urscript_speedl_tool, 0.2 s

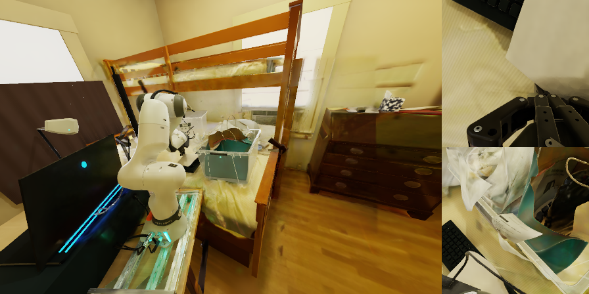R -389 601 1038, 9 93 36, 13 35 -93, 0. Camera 661, -4 46 89, 100 8 0

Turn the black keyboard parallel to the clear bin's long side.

speedl(in_tool([0.007, 0.005, 0.002, 0.00, 0.00, 0.00]), a=5)
rq_move(254)
